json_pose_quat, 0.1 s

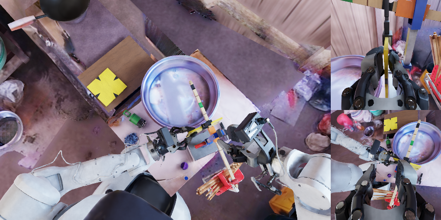R 399 -93 452, 4 83 -56, 94 -22 -27, 39. L 413 -16 215, 82 -55 18, -56 -83 0, 6. Camera 236 -1 1176, 19 12 -97, 51 -86 0
{"right": {"position": [0.399, -0.093, 0.452], "rotation": [0.376, -0.729, -0.498, -0.283], "gripper": 0.039}, "left": {"position": [0.413, -0.016, 0.215], "rotation": [0.224, 0.613, -0.188, 0.734], "gripper": 0.006}}

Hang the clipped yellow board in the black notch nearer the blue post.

{"right": {"gripper": 0.040}, "left": {"position": [0.412, -0.016, 0.211], "rotation": [0.224, 0.616, -0.189, 0.731], "gripper": 0.000}}
